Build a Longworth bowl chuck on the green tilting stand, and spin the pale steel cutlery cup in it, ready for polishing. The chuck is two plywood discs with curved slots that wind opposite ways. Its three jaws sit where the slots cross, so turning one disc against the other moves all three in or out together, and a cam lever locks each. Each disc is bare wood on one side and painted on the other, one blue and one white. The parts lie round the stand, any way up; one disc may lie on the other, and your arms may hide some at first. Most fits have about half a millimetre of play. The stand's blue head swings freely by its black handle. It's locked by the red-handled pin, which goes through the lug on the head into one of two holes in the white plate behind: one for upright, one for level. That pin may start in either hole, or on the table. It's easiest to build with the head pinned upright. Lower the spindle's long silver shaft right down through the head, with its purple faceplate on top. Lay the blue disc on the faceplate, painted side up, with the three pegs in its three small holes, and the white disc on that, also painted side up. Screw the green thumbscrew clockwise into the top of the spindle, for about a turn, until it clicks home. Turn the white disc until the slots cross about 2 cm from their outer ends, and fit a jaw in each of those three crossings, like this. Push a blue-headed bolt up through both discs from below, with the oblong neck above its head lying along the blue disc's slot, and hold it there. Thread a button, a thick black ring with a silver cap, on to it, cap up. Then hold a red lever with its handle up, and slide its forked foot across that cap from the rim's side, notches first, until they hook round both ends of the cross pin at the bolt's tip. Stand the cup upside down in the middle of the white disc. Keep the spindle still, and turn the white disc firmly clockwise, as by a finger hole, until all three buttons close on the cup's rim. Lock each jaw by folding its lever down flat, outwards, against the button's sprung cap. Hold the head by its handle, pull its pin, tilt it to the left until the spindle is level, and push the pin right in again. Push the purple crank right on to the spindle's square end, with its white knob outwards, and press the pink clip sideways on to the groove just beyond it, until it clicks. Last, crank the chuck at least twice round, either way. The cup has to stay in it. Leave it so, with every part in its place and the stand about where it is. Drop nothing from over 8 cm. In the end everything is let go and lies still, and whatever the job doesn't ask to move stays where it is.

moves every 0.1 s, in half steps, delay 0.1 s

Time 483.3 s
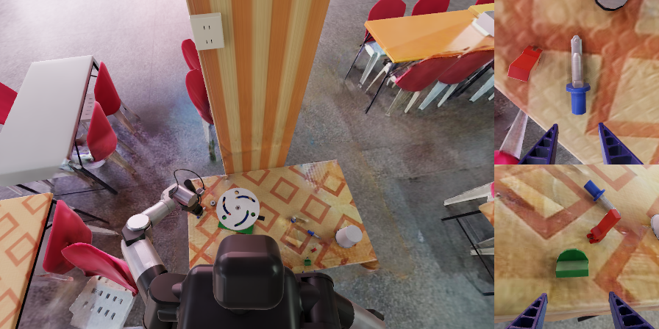C561 R571818265521551583591459503054e594727213 L420815337505600500589496455037e396709289

R493502500
hold
hold
hold
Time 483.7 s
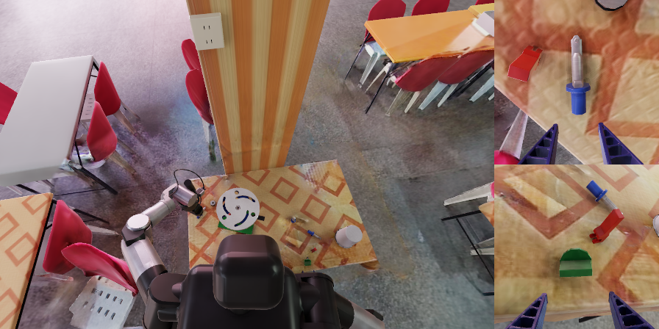C561 R570819266520551584591459503054e594728213 L420815337505600500589496455037e396709289

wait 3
R502506511
R504512519499498497500
R505514525
R506514523501500496500
R507514525
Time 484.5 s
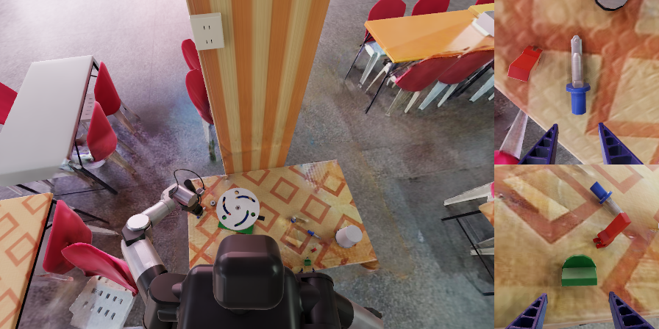C561 R571821270520551584591458504054e593730215 L420815337505600500589496455037e396709289

R507514525
R509512526
R507512522
R505508513
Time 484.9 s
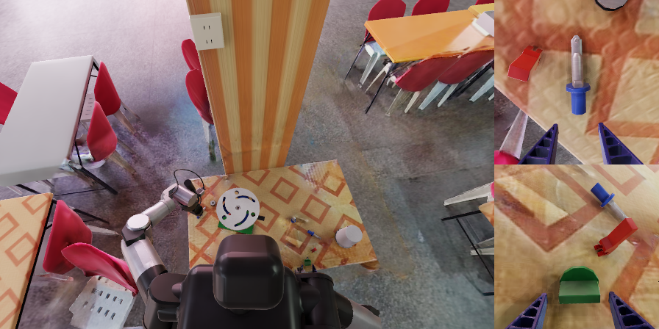C561 R572824274520550584590457504054e593731217 L420815337505600500589496455037e396709289

R504504508
R504504505
R502502504500500500460
R502502501500500500460
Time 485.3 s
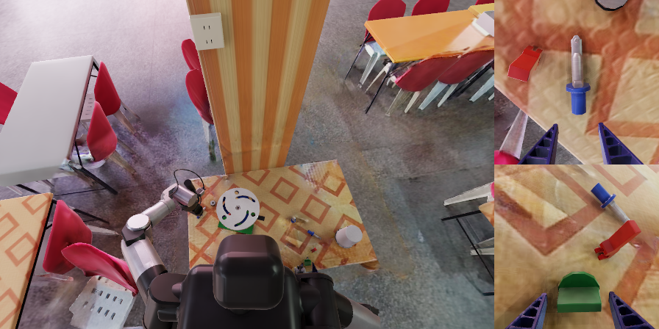C561 R572824275520550584590457504040e592732218 L420815337505600500589496455037e396709289

R502500501500500500461
R502500501498500499468
R502500501498500499468
R502500501500500500468
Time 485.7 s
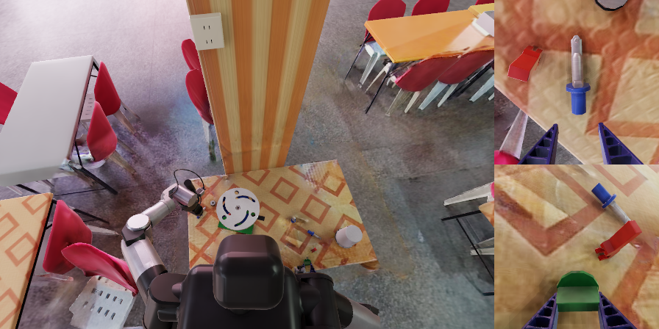C561 R572824275520551584590457504033e594730217 L420815337505600500589496455037e396709289

R502460501
R502420501
R503446499
R500486500
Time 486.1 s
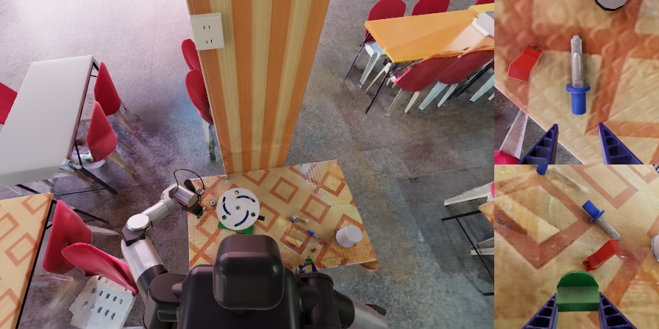C561 R572815276520550584590457505033e597726217 L420815337505600500589496455037e396709289

hold
hold
R514470529494502488490
R525442559489502478490
R515448559496500485490
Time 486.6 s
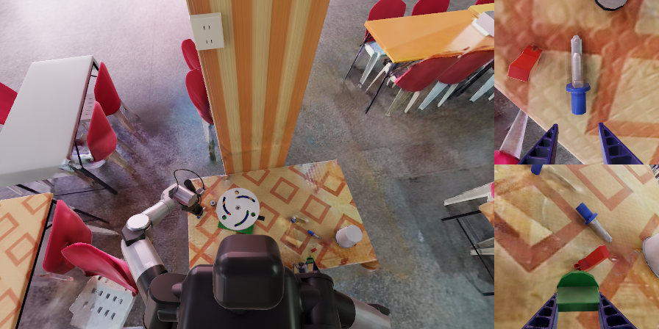C561 R575809281525553581586449507033e599724219 L420815337505600500589496455037e396709289

R504472537497500493490
R506486523496500492490
R507482529498500492490
R508484527497500493490
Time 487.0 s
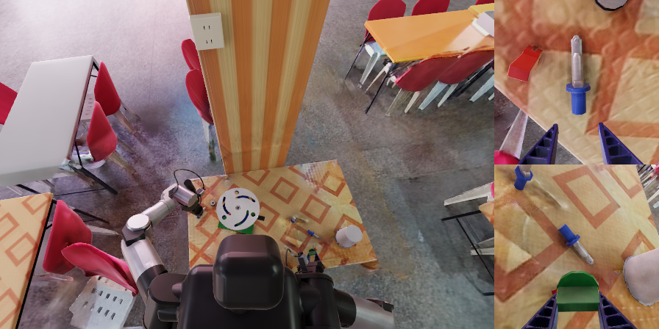C561 R576805287528553580583444508033e602722223 L420815337505600500589496455037e396709289

R508484527496500492490
R507484529496500492490
R502488521
R505488521499500494490
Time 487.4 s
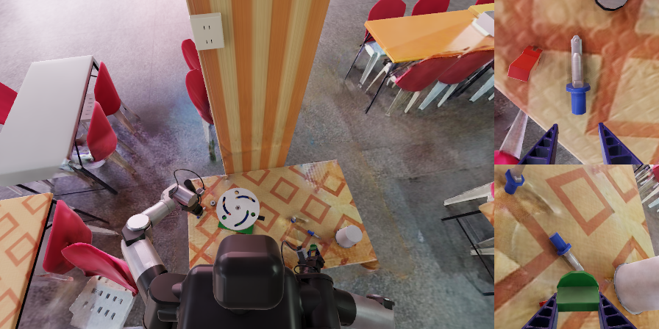C561 R577802292530554578580441510033e603722225 L420815337505600500589496455037e396709289

R506488523496500492490
R503484531496500492490
R501484530495500494490
R502486528495500494490
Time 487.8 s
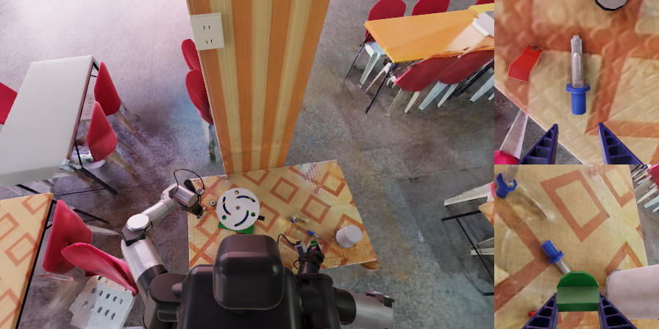C561 R578800296533556576577437513033e603723229 L420815337505600500589496455037e396709289

R504484529496500492490
R502484528496500492490
R500490522
R497490522497500498490
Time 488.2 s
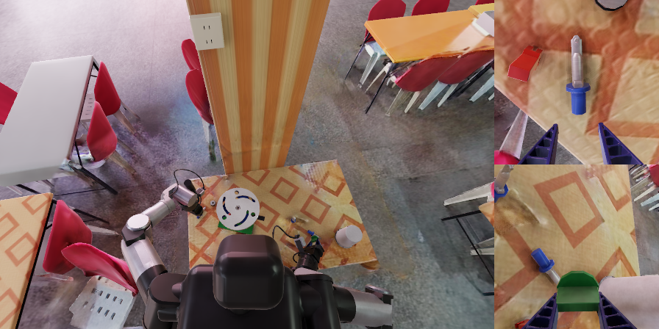C561 R579798301536557574574434515033e603724232 L420815337505600500589496455037e396709289

R498488523493498495490
R496484531496498495490
R497486529495498494490
R497486529495498494490
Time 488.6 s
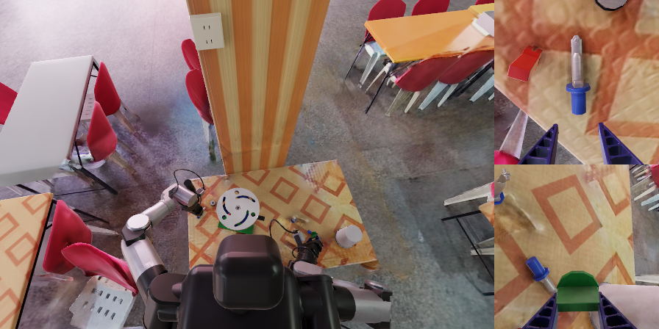C561 R578796306537560571571432520033e602725236 L420815337505600500589496455037e396709289

R497484529495500494490e492512512
R497484529495500494490e490514510
R498488520
R496490519497498498490
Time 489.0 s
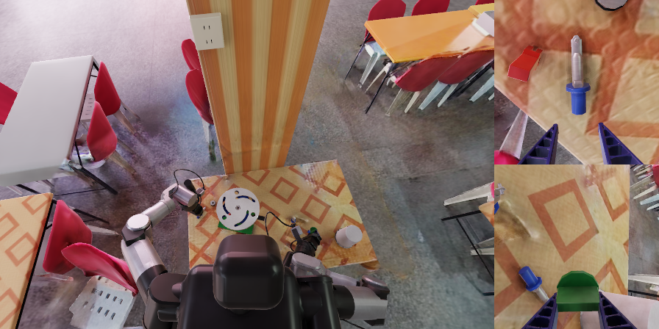C561 R578793311539561569568430523033e601727240 L420815337505600500589496455038e396709289

R492490522491498496490
R491484530493498495490
R490484529495496497490
R492486526493498495490e488514514
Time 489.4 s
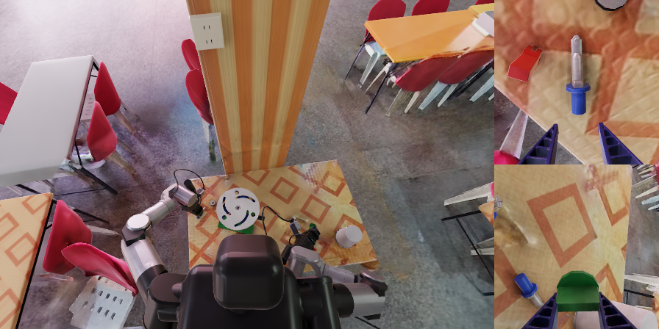C561 R576792315540564566565430529033e600728244 L420815337505600500589496455038e396709289

R491484528493498495490e484518513
R492486529493498495490
R498490520
R493490517497498498490
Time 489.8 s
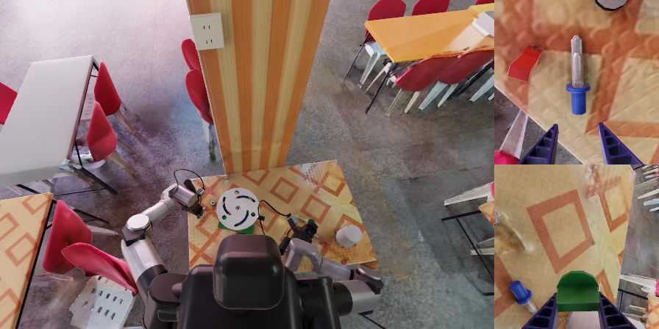C561 R575789320541565564562429533033e597730248 L420815337505600500589496455038e396709289

R490490518492498497490
R486484527492496497490
R486484527492496497490e482514519
R487486525492498497490e480516518
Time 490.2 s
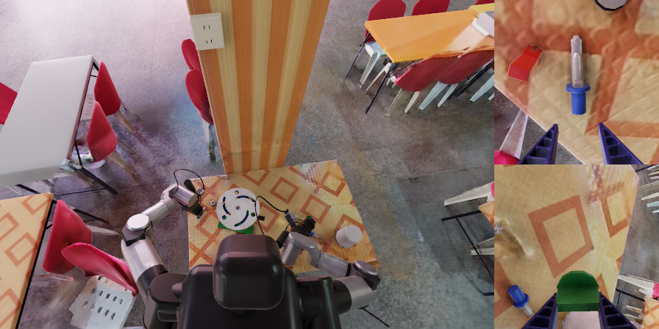C561 R572787324540569561559430540033e595731253 L420815337505600500589496455038e396709289

R488488524492498497490
R489486526493496495490
R493490517
R490490515496498499490
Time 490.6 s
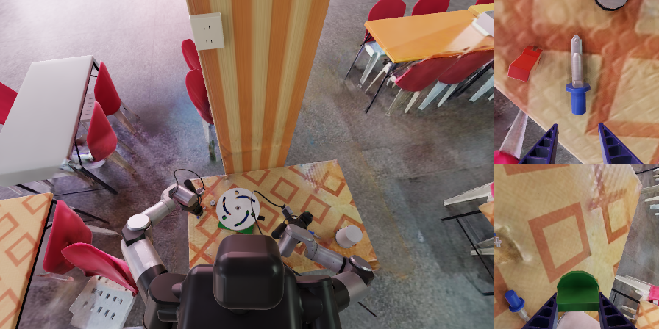C561 R570785329541571558557431544033e592733258 L420815337505600500589496455038e396709289

R486490517491496499490
R481484524494494498490
R482486522494496498490
R484488520492496497490
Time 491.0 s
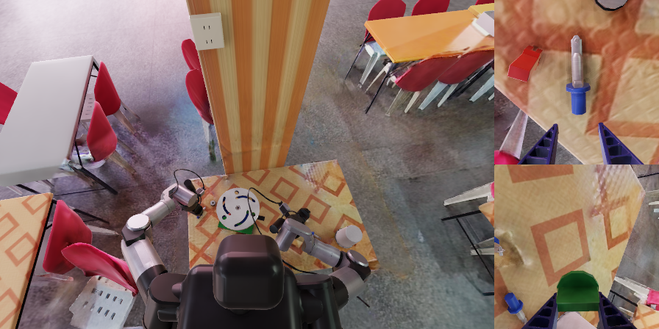C561 R566783332539574555555433551033e590732264 L420815337505600500589496455038e396709289

R485486521492496497490
R484486520491496499490
R490488515494496498490
R492484519498494496490
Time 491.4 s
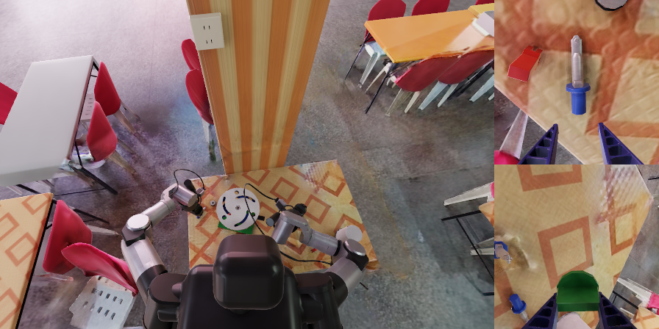C561 R563780336538576552552436556034e588727273 L420815337505600500589496455038e396709289

R482492512492494497490
R481486516492494497490e493464546
R482484522494492498490
R480488518491494499490
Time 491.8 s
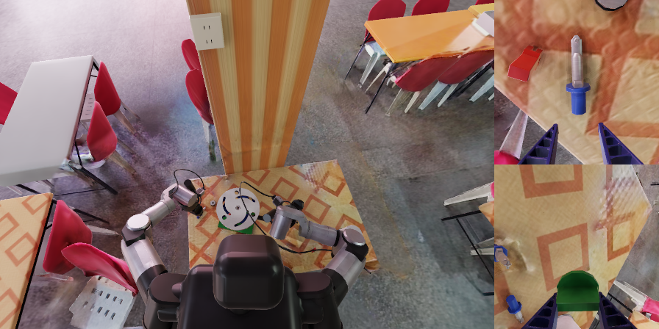C561 R559778338537579549549439562034e587721281 L420815337505600500589496455038e396709289

R479488517493494500490
R480486518494494498490
R489492509496496499490e493468527
R488490511496496499490e495464528
